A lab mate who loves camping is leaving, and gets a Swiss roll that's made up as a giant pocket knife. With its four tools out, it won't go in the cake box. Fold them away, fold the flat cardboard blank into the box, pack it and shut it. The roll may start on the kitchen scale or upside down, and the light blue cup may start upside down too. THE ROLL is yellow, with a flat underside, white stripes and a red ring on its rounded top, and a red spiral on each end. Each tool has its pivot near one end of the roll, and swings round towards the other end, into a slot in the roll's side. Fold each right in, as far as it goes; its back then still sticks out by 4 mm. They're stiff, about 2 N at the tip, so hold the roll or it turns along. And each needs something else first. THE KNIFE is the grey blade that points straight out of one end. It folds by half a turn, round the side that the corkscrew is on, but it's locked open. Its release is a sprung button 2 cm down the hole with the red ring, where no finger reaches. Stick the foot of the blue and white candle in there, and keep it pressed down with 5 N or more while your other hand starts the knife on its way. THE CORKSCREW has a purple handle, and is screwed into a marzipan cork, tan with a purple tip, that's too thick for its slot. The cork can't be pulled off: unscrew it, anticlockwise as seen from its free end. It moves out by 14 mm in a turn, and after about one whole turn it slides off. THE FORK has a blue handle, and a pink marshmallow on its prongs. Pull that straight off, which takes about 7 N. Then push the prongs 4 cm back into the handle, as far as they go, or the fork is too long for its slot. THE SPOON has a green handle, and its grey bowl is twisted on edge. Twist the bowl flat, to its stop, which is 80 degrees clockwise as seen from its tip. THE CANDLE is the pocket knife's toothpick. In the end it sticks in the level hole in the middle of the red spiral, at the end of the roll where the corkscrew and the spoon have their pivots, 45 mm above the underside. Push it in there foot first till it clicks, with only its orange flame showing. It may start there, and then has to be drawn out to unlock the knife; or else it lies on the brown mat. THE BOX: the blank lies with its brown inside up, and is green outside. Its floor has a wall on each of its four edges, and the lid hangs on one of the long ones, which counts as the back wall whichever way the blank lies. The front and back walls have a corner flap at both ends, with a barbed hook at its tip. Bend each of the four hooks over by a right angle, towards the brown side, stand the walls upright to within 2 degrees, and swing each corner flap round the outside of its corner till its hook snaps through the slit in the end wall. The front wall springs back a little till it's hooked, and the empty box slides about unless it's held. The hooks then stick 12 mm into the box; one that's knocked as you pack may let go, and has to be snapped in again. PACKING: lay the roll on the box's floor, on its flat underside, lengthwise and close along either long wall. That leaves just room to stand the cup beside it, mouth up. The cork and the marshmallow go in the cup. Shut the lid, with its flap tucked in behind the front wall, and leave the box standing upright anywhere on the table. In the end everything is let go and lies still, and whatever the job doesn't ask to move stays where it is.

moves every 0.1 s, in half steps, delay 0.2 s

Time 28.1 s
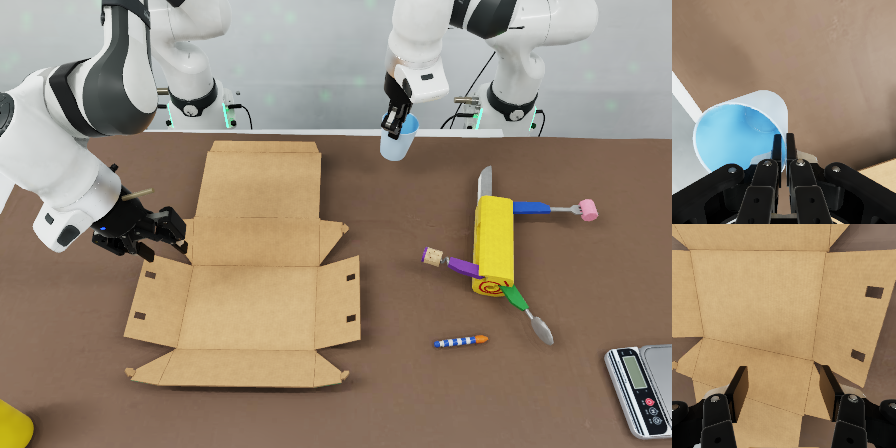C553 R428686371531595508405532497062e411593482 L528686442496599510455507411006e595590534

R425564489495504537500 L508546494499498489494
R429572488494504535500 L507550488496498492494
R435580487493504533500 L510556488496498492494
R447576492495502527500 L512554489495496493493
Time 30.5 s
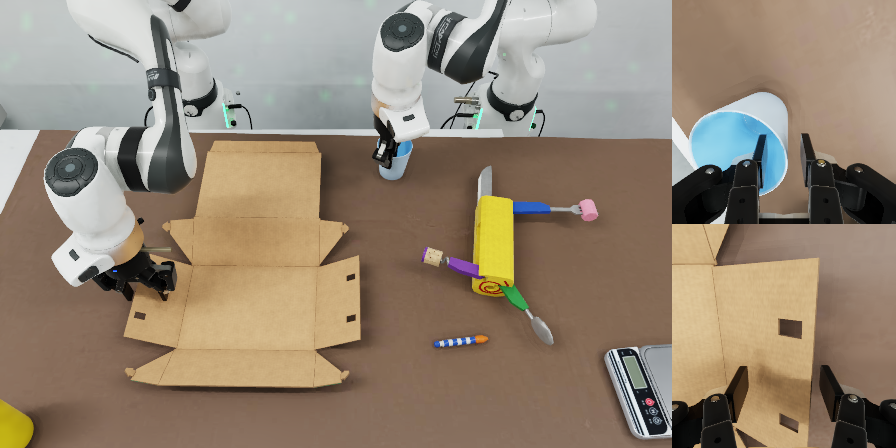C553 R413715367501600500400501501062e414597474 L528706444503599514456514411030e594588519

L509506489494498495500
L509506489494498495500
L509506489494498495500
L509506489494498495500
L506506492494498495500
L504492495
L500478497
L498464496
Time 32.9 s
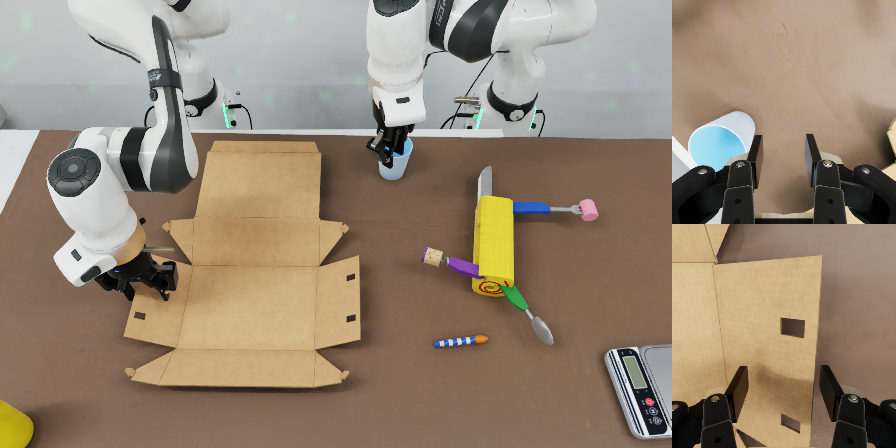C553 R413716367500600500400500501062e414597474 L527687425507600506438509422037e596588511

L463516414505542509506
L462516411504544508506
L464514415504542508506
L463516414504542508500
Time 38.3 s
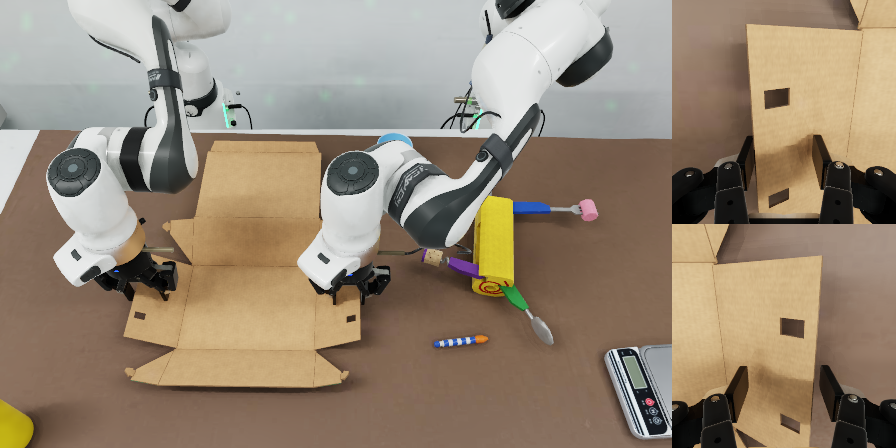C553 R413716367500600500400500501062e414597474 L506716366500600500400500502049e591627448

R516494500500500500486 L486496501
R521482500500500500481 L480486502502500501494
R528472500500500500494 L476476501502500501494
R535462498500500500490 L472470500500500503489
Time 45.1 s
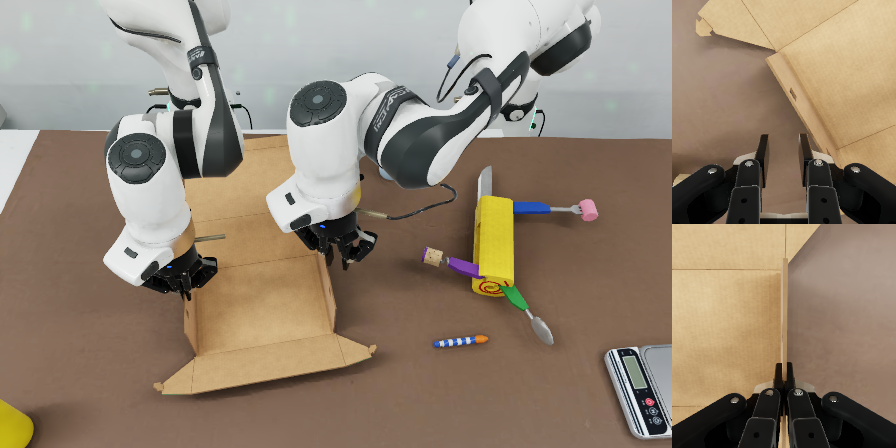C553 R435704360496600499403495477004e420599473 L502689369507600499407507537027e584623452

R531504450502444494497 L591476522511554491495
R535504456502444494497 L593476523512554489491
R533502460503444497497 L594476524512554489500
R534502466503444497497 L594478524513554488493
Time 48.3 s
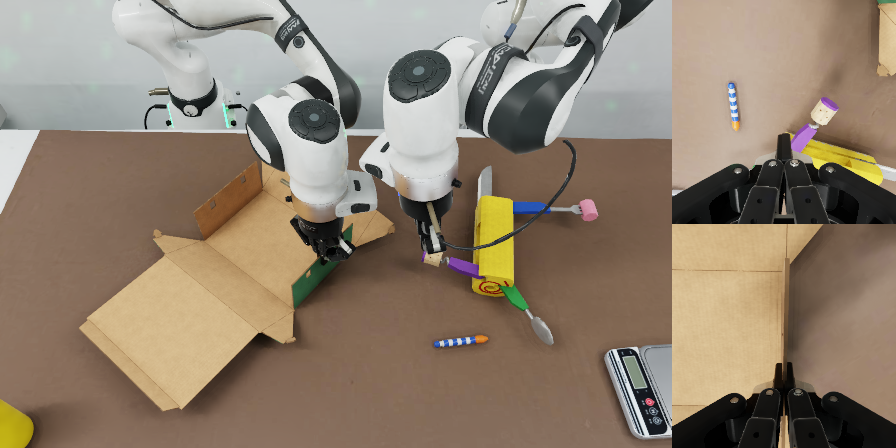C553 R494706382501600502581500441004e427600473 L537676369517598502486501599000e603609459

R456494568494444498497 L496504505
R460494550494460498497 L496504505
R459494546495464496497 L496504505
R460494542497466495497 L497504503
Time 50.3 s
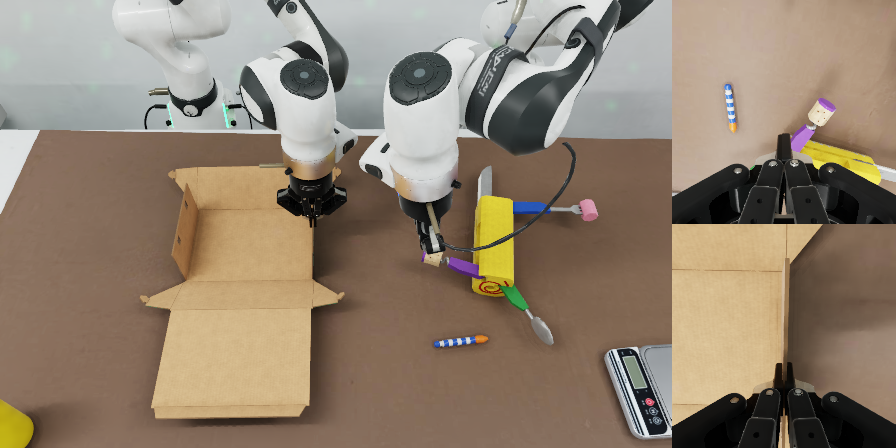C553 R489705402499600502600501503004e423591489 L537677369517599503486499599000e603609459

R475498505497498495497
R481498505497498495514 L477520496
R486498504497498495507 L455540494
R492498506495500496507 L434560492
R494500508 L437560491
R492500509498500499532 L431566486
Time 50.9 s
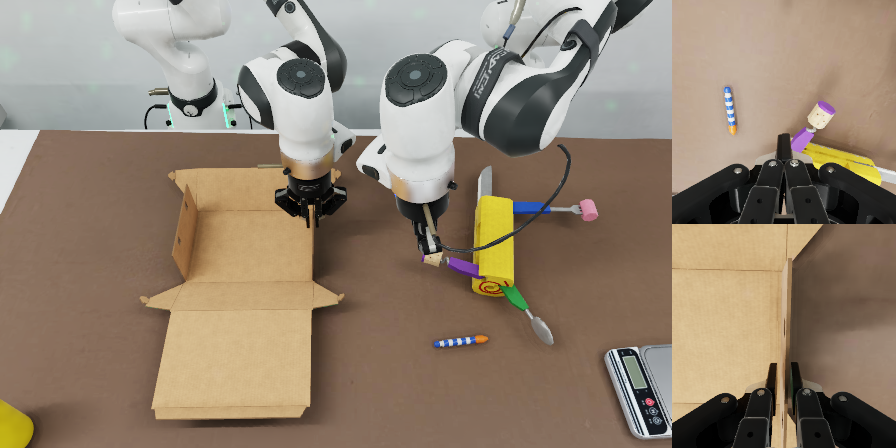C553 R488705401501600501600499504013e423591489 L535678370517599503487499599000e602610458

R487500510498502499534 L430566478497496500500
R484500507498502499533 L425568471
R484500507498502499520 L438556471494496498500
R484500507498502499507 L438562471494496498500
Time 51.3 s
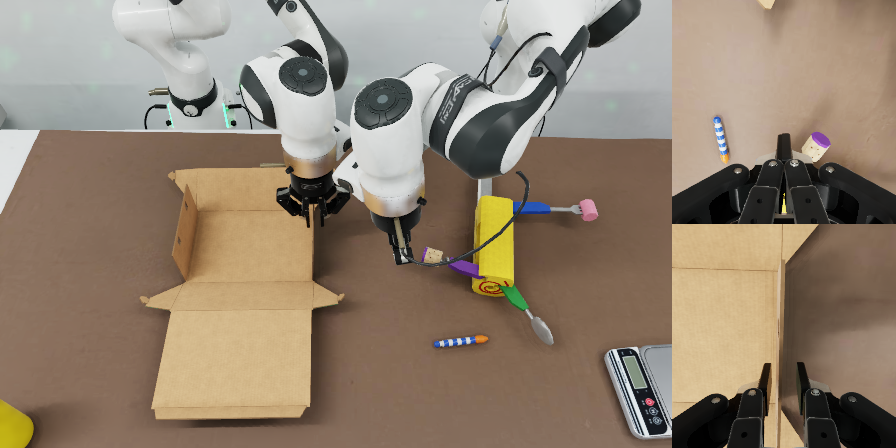C553 R490705401501600501600499505030e423591489 L526687371516599504489498599000e597614455

R484500507 L441568471494496498500
R484500507 L441574471496496499500
R484474507 L451588474496494499500
R486448507 L464598475496494499500
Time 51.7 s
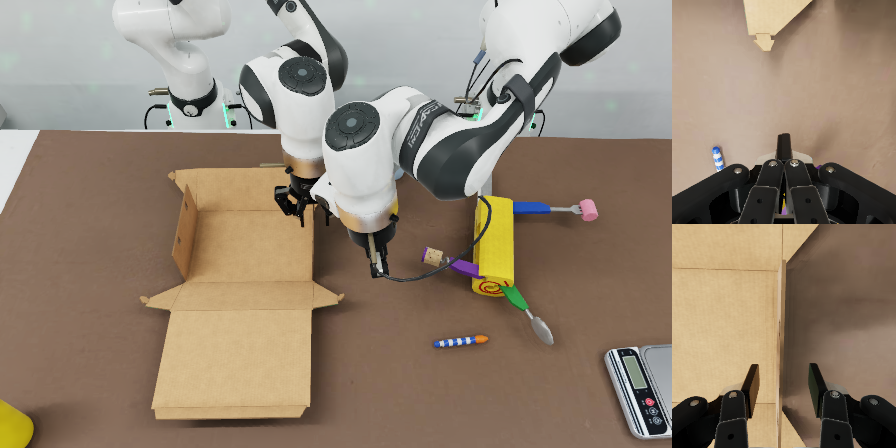C553 R489705401501600501600499504044e423591490 L518696370516599504491498600000e592620452

R492442504 L475584477496494499500
R493424505 L470572477494494498500
R496414505 L458558475494494498500
R485406496503510503495 L461538478493494496500
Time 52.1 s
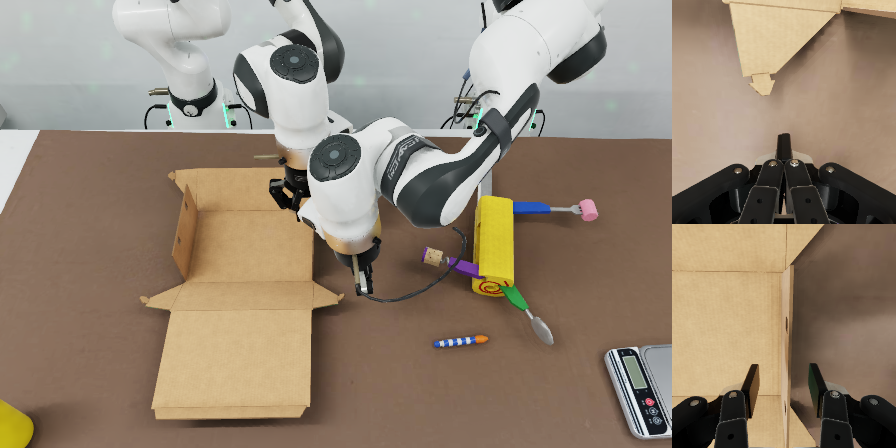C553 R488699402502600499600498503044e422589494 L513708369516599504491497600000e588626449

R475402487503522503495 L468524479493494496500
R467408480505530504500 L480514480494492498500
R454418474505538504495 L493508481495492496500
R446424471505542504495 L497506482495492496500
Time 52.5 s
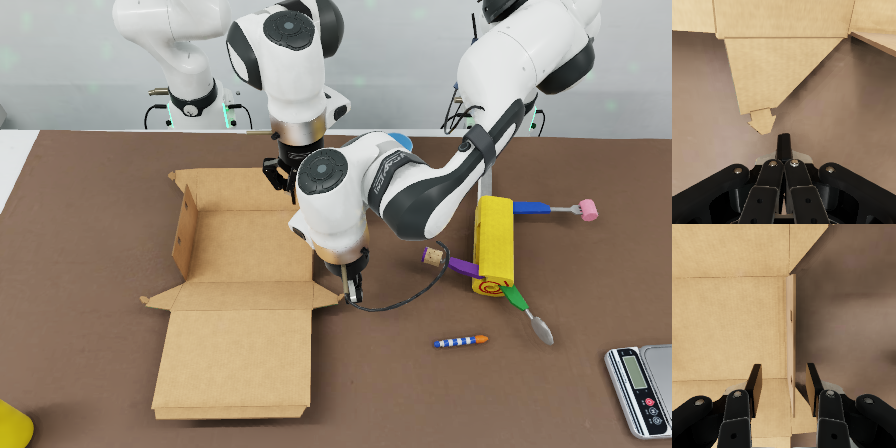C553 R485687402501600498600499498039e421587500 L509713369516599504491497600000e585630447

R451440472505538504495 L500508484495494496500
R440454468505540504495 L497510487497494495500
R432466463502542504495 L499512489497494495500
R433474465502538504495 L499512489497494495500
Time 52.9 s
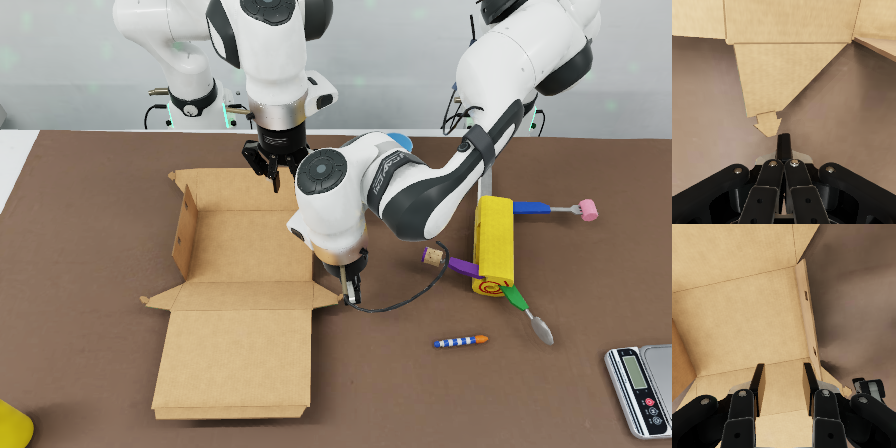C553 R477676399499600499598501480034e420587503 L509713368515599503491498600000e585631447

R423482461503538505494 L499512489497494495500
R417486459502540507495 L499512489497494495500
R417490459502540507500 L498510490497494495500
R411492457501540508495 L496510492498494496500
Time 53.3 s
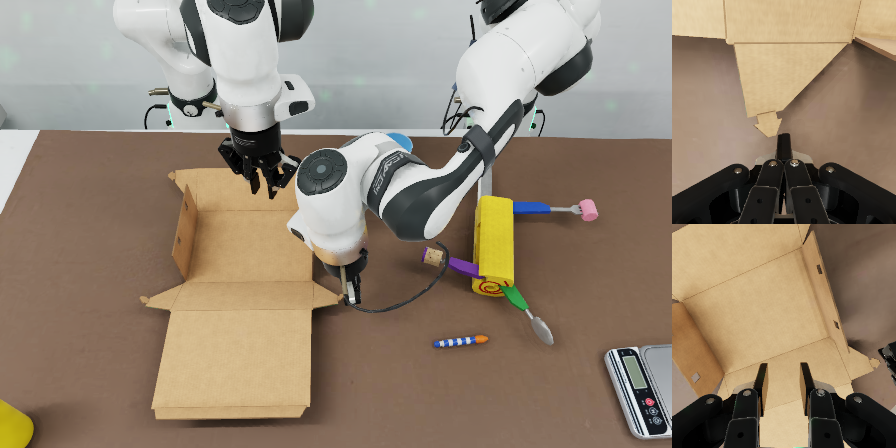C553 R467673394499600499592501462027e418586503 L509713368515599503491498600000e584631447

R408492454499540510495 L495506496
R408494454501538511495 L498504496
R405494451500540513495 L501500496
R402496449500540513500
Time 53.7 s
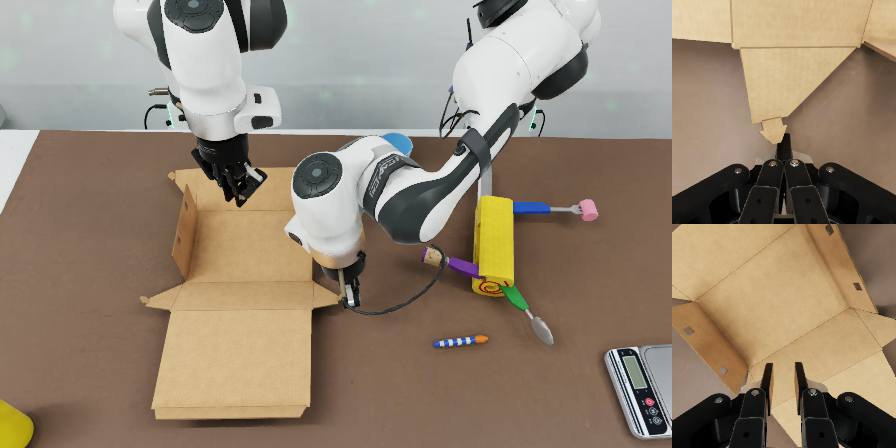C553 R456673389498600500583501445020e417586502 L508714367517599503489499599000e583633447

R406498447503538513500
R404500446503538513494
R404502440503540513495
R407506440503538513495
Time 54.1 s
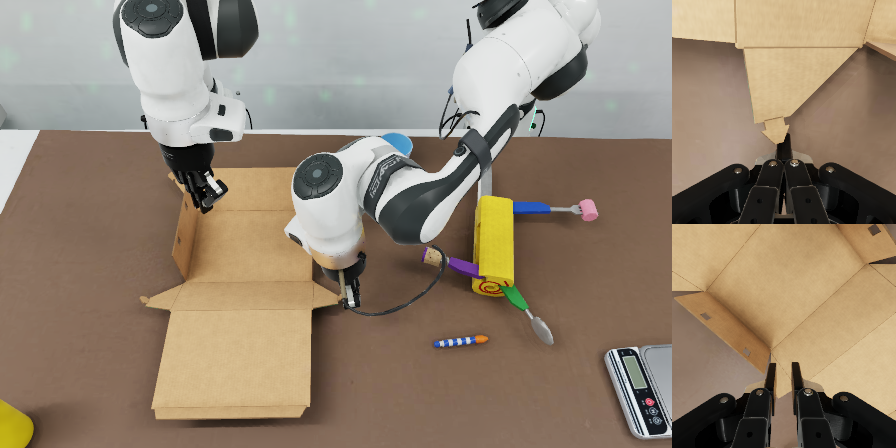C553 R443672385496600499571502430015e415586501 L508714366517599503489499599000e583633447

R405508439501540511495
R404510437501540511500
R408508441503538513495
R407518440501542514500
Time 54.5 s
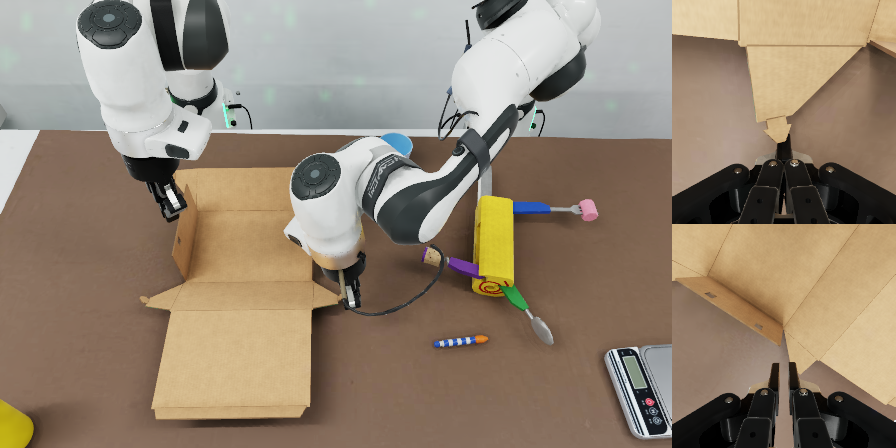C553 R430672380494600499556502417008e414587498 L509714366518598502488500599000e583633447

R407528440501544514500
R422530447500538513500
R426548448500540513495
R432564448498542512514
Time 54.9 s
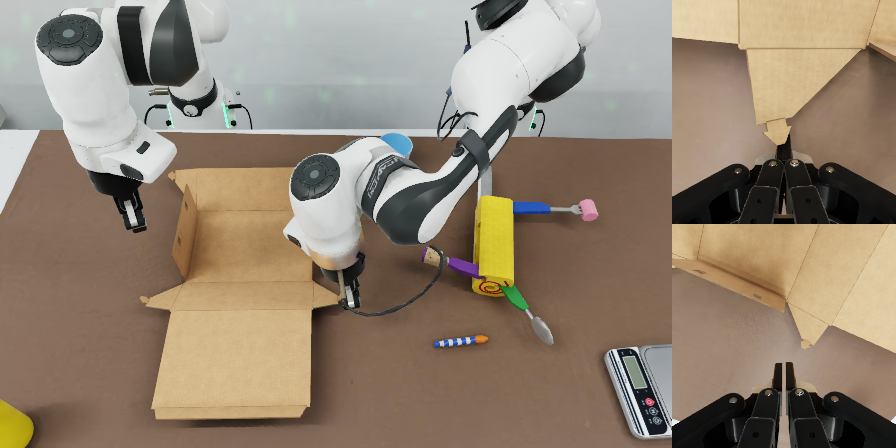C553 R418673375492600500539503408005e412588494 L508714366517598503488499599000e583634447

R441562453498536512500
R448576456498536512500
R451586459498536514491
R454590464498536514485
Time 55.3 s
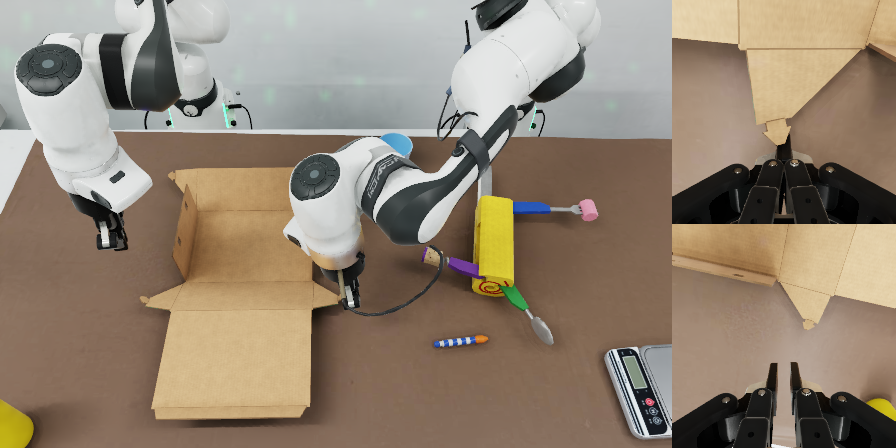C553 R410680371490600500520502402016e410590489 L508714366517598503488499599000e583634447

R459600468497534513485
R462606473497532513500
R465602476497528513500
R474596481500520513500
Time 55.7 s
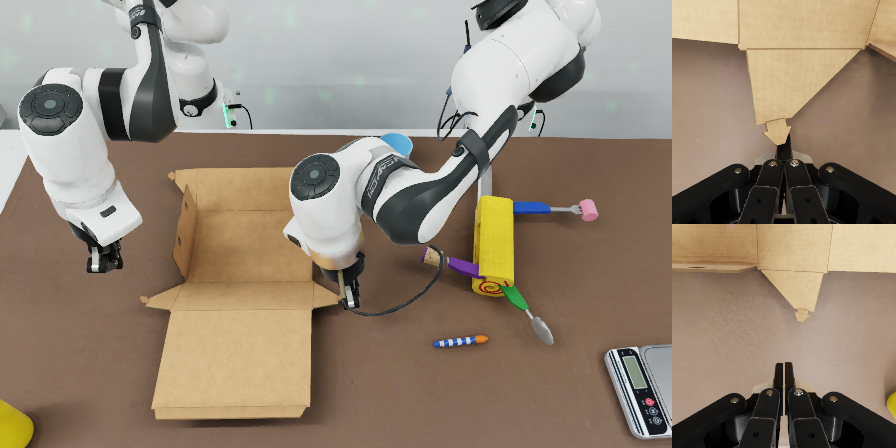C553 R406691367488599501502501400004e408592483 L508714366517598503488499599000e583634447

R483586483501510511500
R487576484501506511496
R489566485499502510514
R489550485499502510500
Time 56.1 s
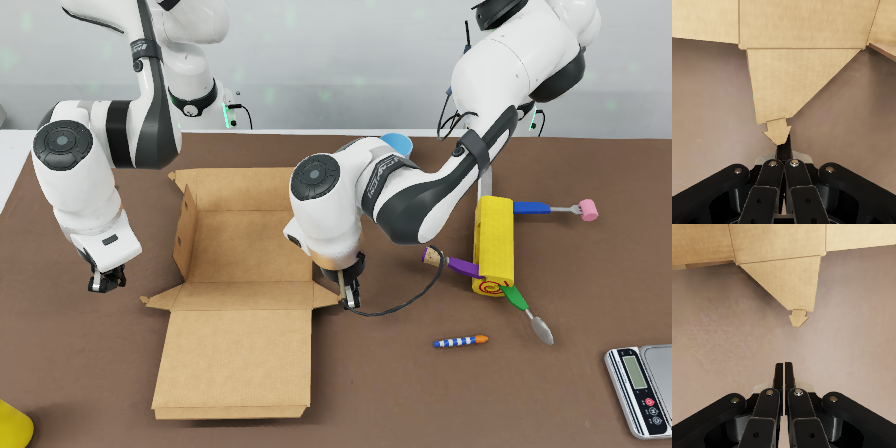C553 R404703367487599502492501400004e407595478 L508714366517598503488499599000e583634447

R496540486499500510500
R500532487501500511491
R503530487501500511486
R504532485501500511486
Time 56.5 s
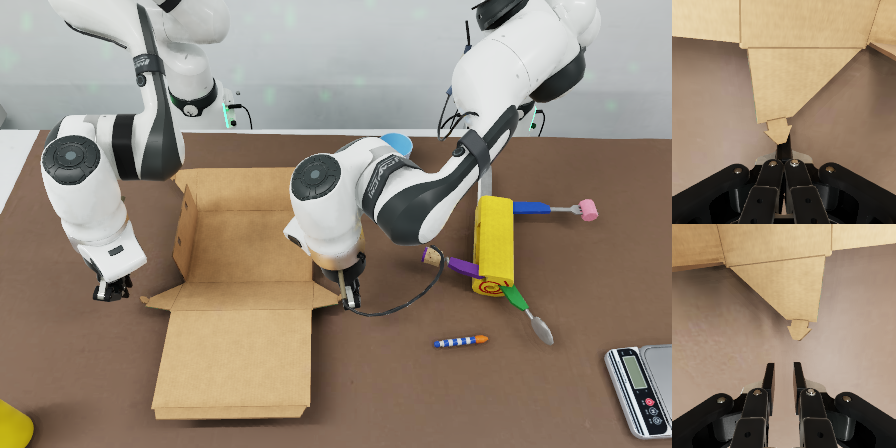C553 R404709366487599501492500400018e407596476 L508714366517598503488499599000e583634447

R504532485501500508500
R503534484501500508500
R500534484501500508500
R499530486499500510500
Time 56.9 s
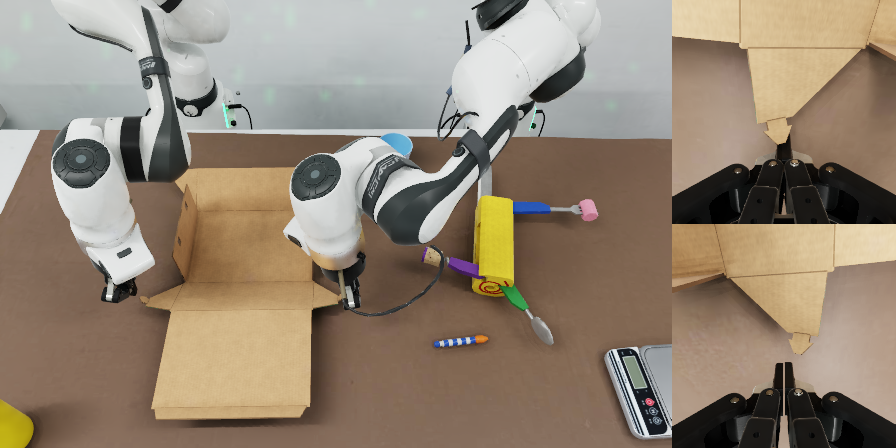C553 R406710366487599502492500400004e408596475 L508714366517598503488499599000e583634447

R496526486499500510496
R493522486499500510514
R490520487501500511500
R490520487501500511500
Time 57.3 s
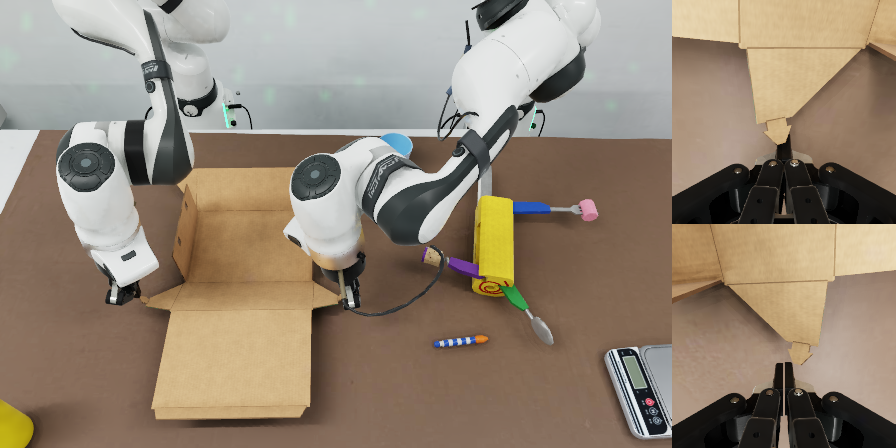C553 R407712366487599501492500400002e408597474 L508714366517598503488499599000e583634447

R490520487502500510491
R490520487501500508486
R490520487501500508486
R490520487501500508500
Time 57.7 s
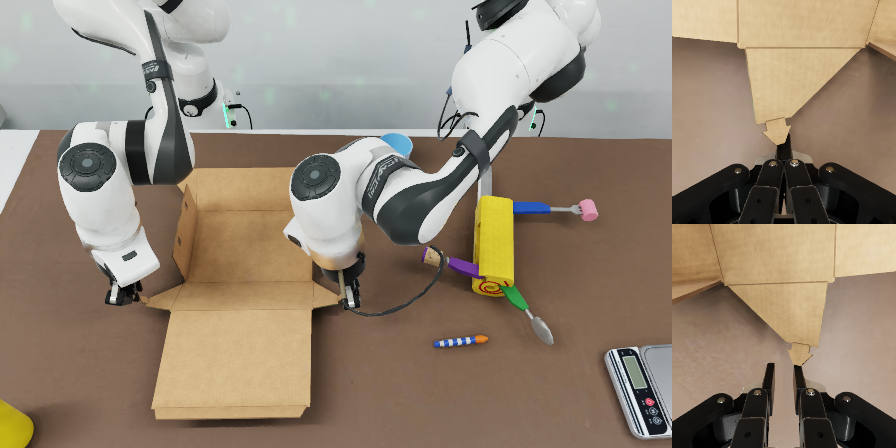C553 R408712366487599501492500400012e408597474 L508714366517598503488499599000e583634447

R490520487501500508500
R490520487501500508500
R492518488501500508500
R495514488500500506496
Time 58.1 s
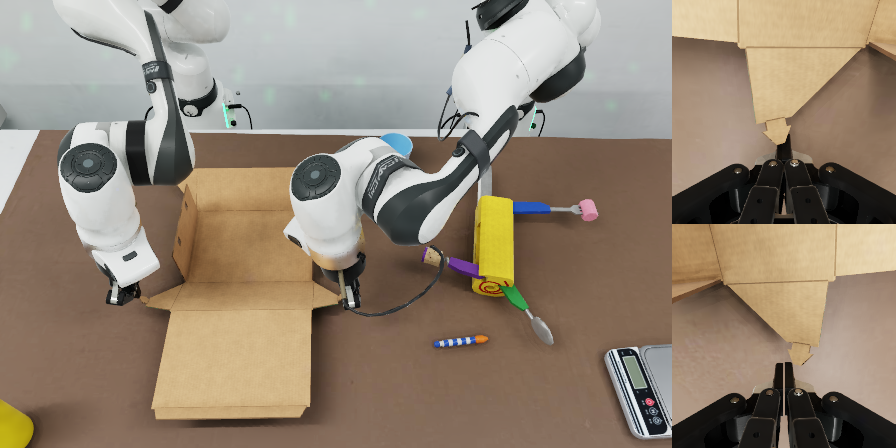C553 R407712366486599501492500400004e408597474 L508714366517598503488499599000e583634447

R497506487500500503514
R497498487
R495494488
R496494489500500503491
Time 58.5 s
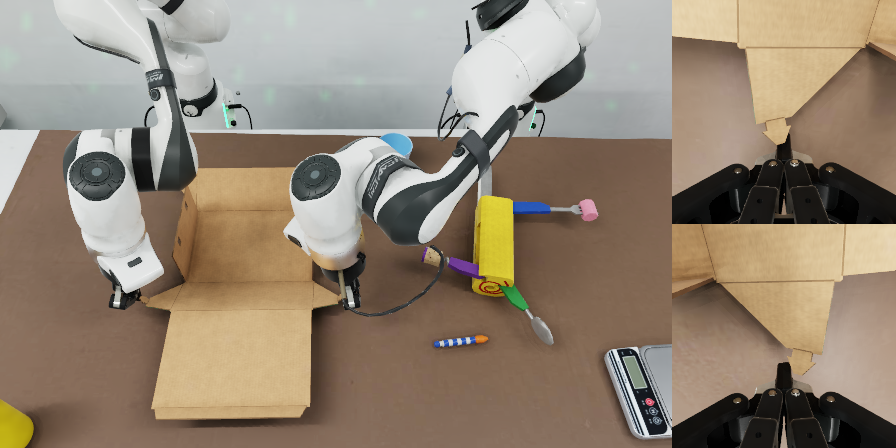C553 R407715366484599502492501400007e408598473 L508714366517598503488499599000e583634447

R496496489500500503486
R498496490500500503486
R498496490
R496496492
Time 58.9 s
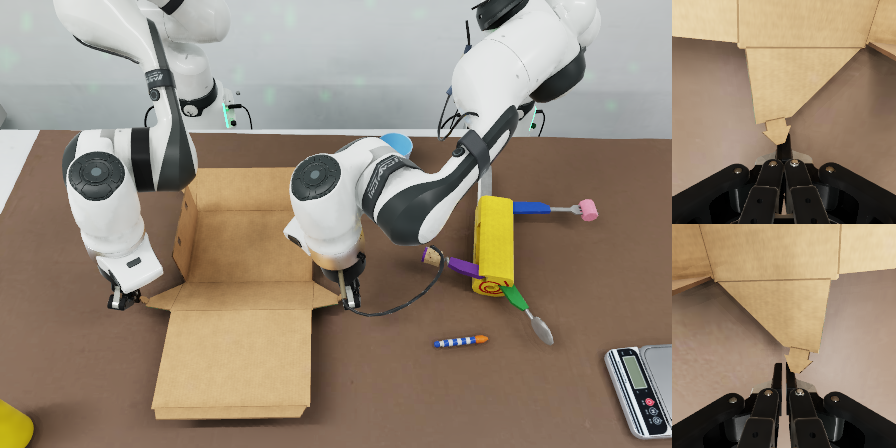C553 R407715365484599502492500400005e408598472 L508714366517598503488499599000e583634447

R496496492
R496496492
R496496492
R496496492
R498498493
R498498496
hold
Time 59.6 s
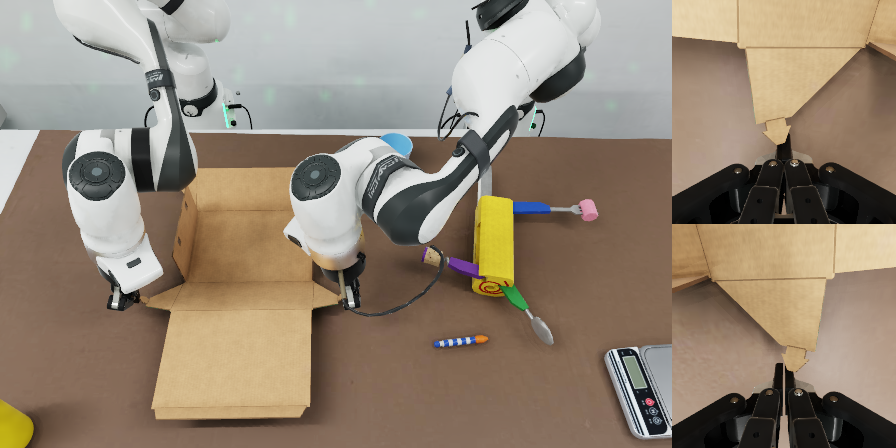C553 R406714365483599501492500400004e408598472 L508714366517598503488499599000e583634447

hold
hold
hold
hold
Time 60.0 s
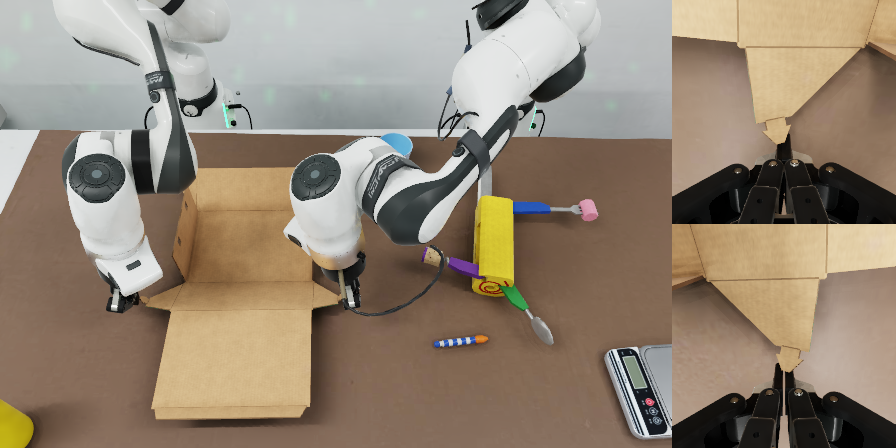C553 R406714364483599501492500400004e408598472 L508714366517598503488499599000e583634447

hold
hold
R508500499 L488502498
R517502499 L480504496
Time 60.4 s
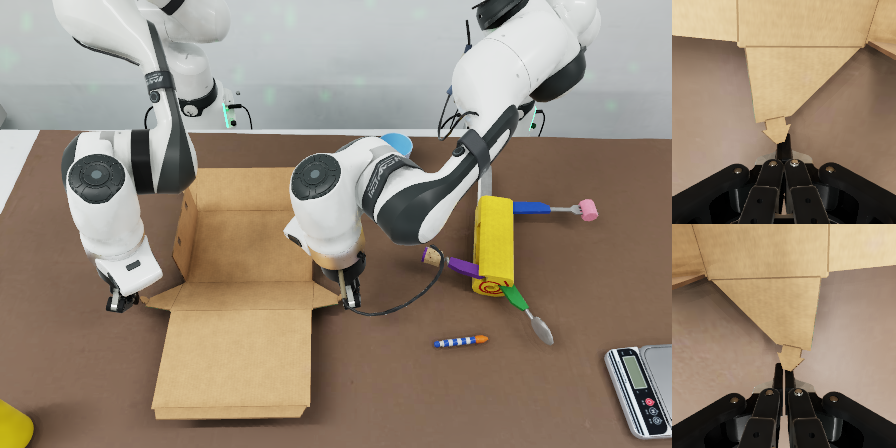C553 R406714364483599502492500400004e408598472 L509714366517598503488499599000e583634447

R524502497 L470504493
R528504495 L461506491
R529504493 L456508487
R529506493 L455514485
R531506492 L463516488
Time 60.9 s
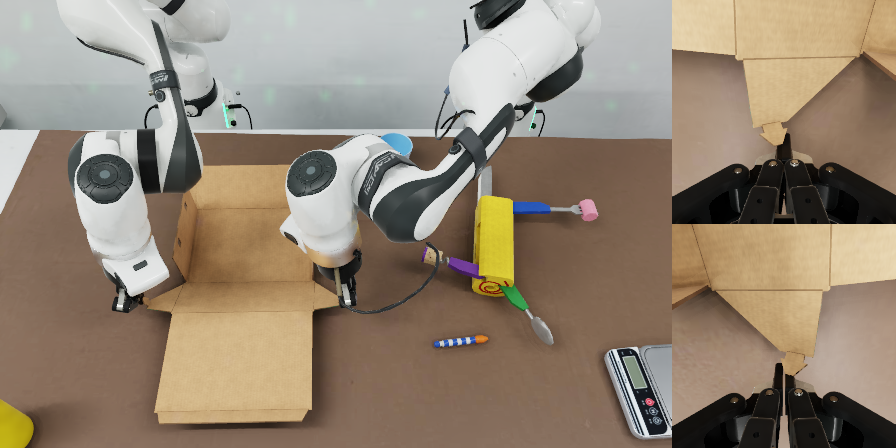C553 R409714364483598502492500400004e409599471 L506713366517599502488500599000e581634447

R531506492 L473516488
R522504492 L483514489
R518504494 L489512491
R511504496 L494512492
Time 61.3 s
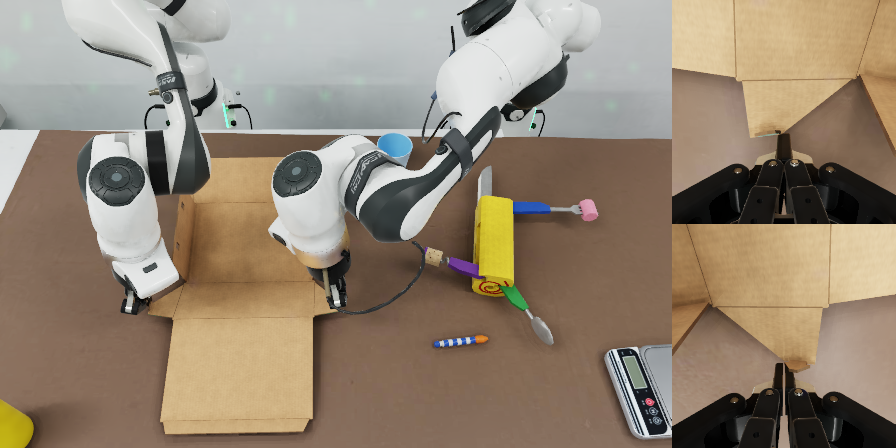C553 R413714363482598502492500400004e410599471 L502714366517598501488501599000e577638447

R508504499 L492510494
R507504498 L515506497
R506502500 L537500500
R483496501 L548474501
R461490503 L553448505
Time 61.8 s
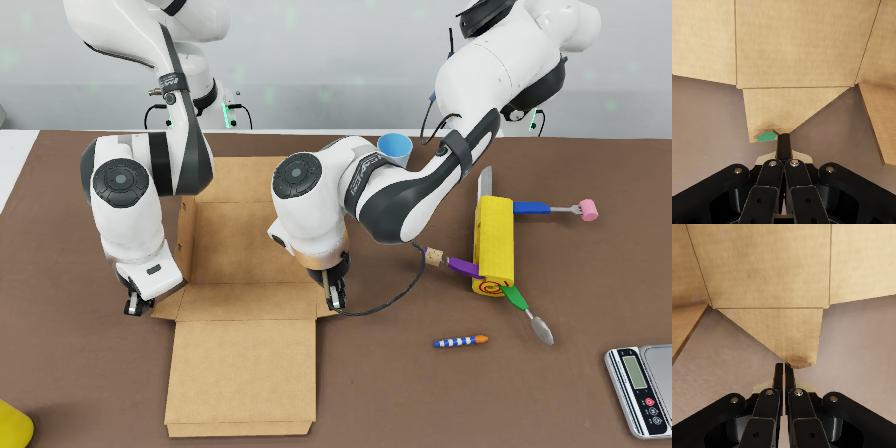C553 R414715363482598502492500400004e410600470 L502714365517599502487501599000e577638447

R449464504 L540416508
R444440505 L525398513
R457420508 L511424549504506501500
R473408511 L503456581507508501500
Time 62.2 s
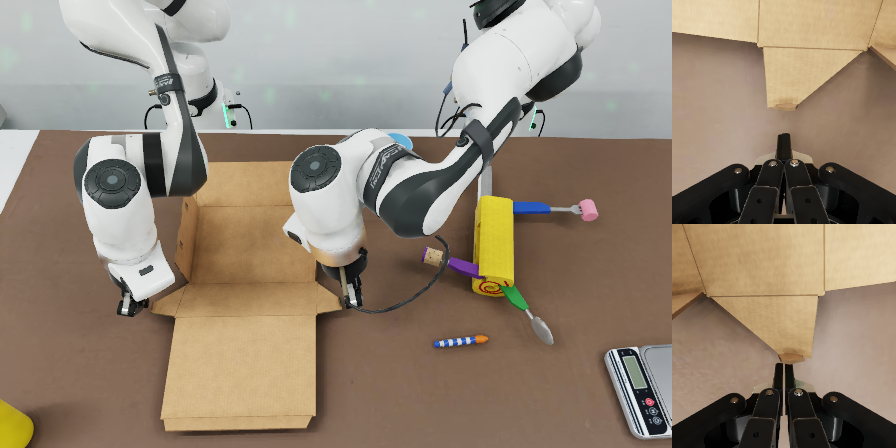C553 R410714362482598502490500400004e409599470 L510707363518598500487502599000e582633448

R488408514500496497496 L502488603507508501500
R495434546502494494514 L505506612507508501500
R499462575506492492500 L510510613504504501500
R502484601509490492500 L513508612503504503500
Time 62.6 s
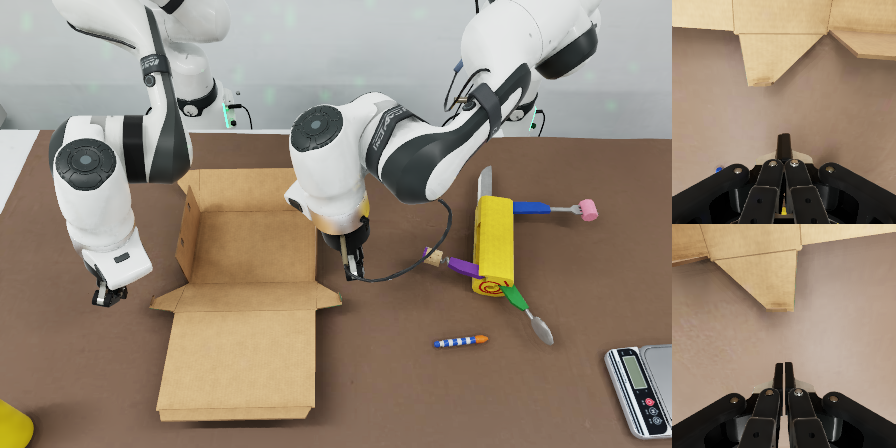C553 R404703362480598502490500401003e409597474 L510698372518598500492501600000e586623452

R501496621511490491490 L511502611
R501498632511492491485 L510498613502502501500
R502496635511492491485 L510496610502502501500
R502494635511492491500 L506494607500502503500
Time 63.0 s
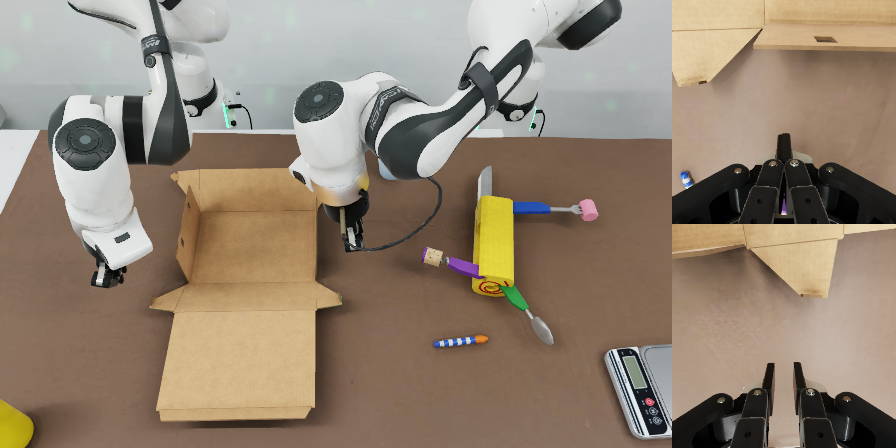C553 R403700371479598505493504400011e409594480 L510700387518598500496500600000e592613457

R503494636511492491500 L505494606500502503500
R503496633509492489500 L505492603500502503500
R503496633509492489500 L503490602500502503500
R500496633509492489497 L500488602500502506500
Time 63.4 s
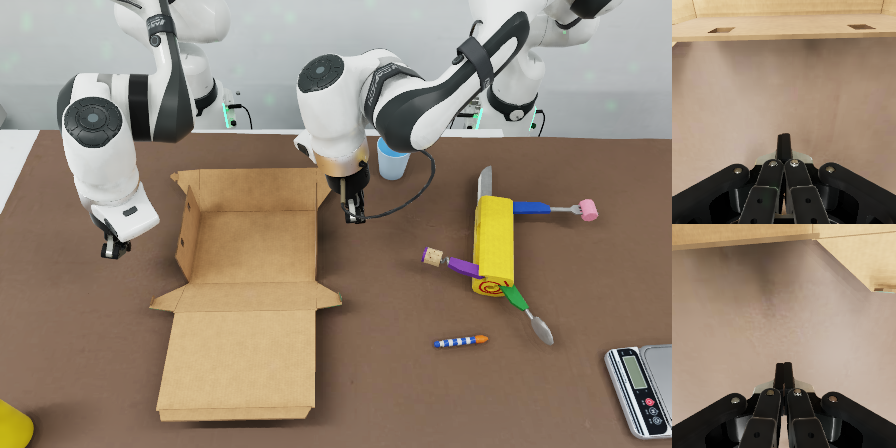C553 R402700386478597511496510401003e410589490 L512701402519598500500500600000e596605465

R500496631508492491497 L499488601500502506500
R500498631508492491497 L500486599499502504500
R501498632508492491500 L500484599499504504500
R501500632508492491500 L497482597499504504500
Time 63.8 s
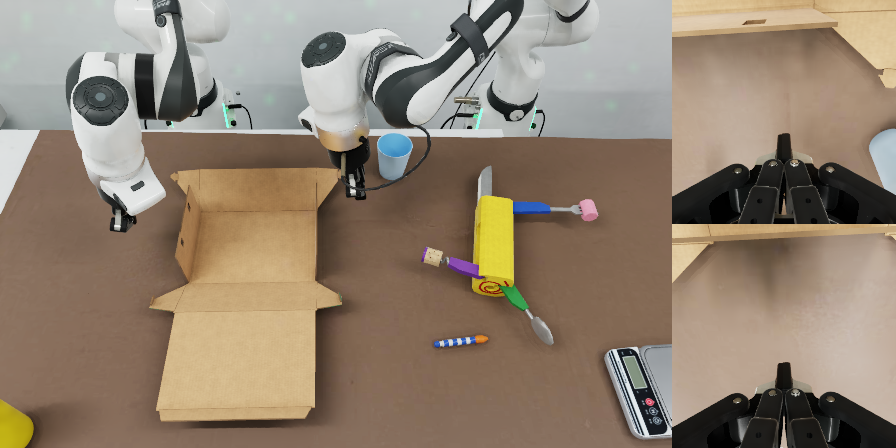C553 R402700400478596515499515401000e411586500 L512702417519598501504499600000e598598475

R501500632508492491500 L496492586496506505500
R503500630506492490500 L494502573496506505500
R504500629506494490500 L492510566498508506500
R507514626506494490500 L487532544499506507500
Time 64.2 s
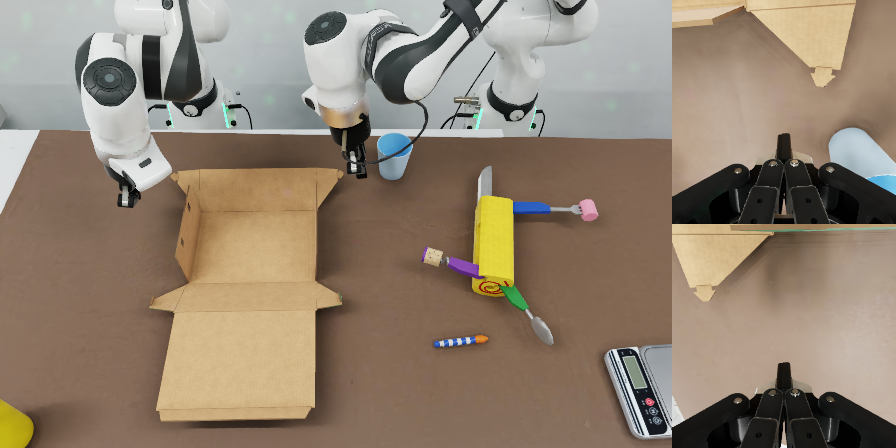C553 R400700415477595520502521402000e413585511 L513703431520598500505499600000e597593485

R509528620506494490500 L481546523499504507500
R513532600505494488500 L477542509502502507500
R516546574502496488500 L460534501502500507500
R518552547497496487500 L445524501504498508500
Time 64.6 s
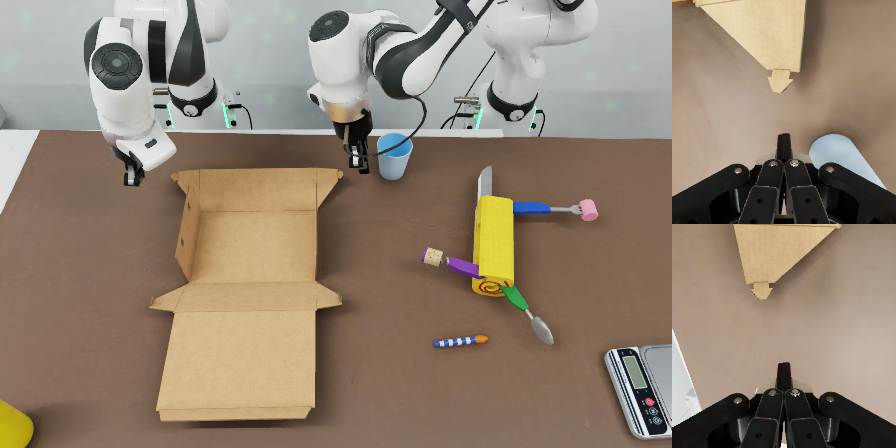C553 R399701430476594524504526403000e414585521 L516709438521598498508500600000e597591491

R520556530496498486500 L433518502504498508500
R519554521497498487500 L432512500504498508500
R517542517497500487500 L437504497504498508500
R524536515498500490500 L446498496504498508500
